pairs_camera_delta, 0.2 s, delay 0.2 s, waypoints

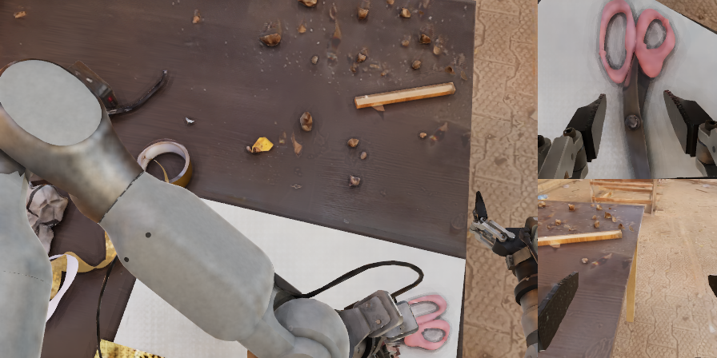R 387 24 883, 6 -73 68, 100 4 -5, 100. L 180 235 836, 46 21 86, 39 83 -40, 47. Camera 917, 0 -44 -90

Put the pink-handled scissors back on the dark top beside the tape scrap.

R: position x=+0 y=-1 z=+0 | L: position x=+0 y=+3 z=+2 rotation rx=-0.2 ry=-0.2 rz=+0.0 grip=+1
